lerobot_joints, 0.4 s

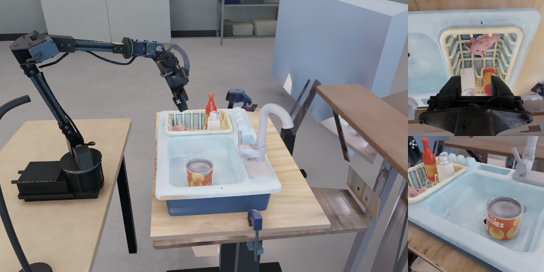R joints 31 -16 27 -11 57 35, 257 121 156, 38 5 -92, -1 100 5, 41. Camera 256 -690 530, 6 86 -51, 100 -7 0
{"j1.pos": 30.6, "j2.pos": -15.9, "j3.pos": 27.4, "j4.pos": -10.8, "j5.pos": 57.1, "j6.pos": 34.8, "grip.pos": 79}

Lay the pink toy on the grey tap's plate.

{"j1.pos": 33.9, "j2.pos": -13.8, "j3.pos": 28.9, "j4.pos": -15.0, "j5.pos": 53.8, "j6.pos": 39.3, "grip.pos": 77}
